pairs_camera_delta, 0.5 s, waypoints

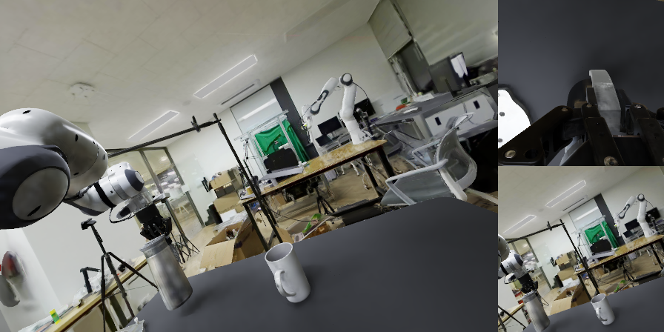R -329 303 732, 45 88 15, 89 -43 -15, 25. Camera 375, -44 -90 0

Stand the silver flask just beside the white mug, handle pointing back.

position x=+53 y=-27 z=-25 rotation rx=+15.8 ry=+31.3 rz=-0.1 grip=-25
